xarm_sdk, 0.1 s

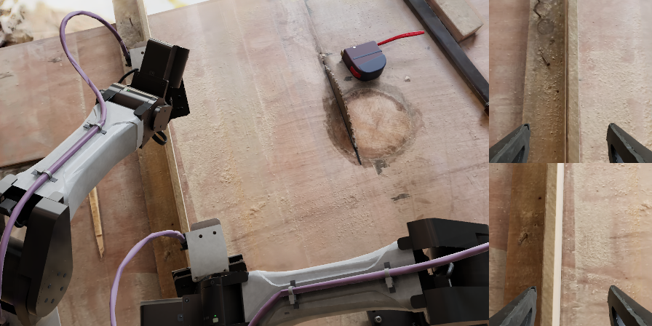R 125 45 106, 53 6 -84, 5 -100 -4, 51. L 450 81 110, 61 2 -79, 3 -100 0, 55. Camera -33 20 895, 38 -8 -92, -21 -98 0
right.set_servo_cartesian([124.5, 45.5, 106.2, -177.1, -32.4, 1.5])
right.set_gripper_position(488)
left.set_servo_cartesian([450.2, 81.1, 110.2, -179.7, -37.5, 1.3])
left.set_gripper_position(520)

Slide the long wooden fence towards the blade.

right.set_servo_cartesian([107.3, 50.7, 109.0, -180.3, -31.0, 2.2])
right.set_gripper_position(486)
left.set_gripper_position(510)
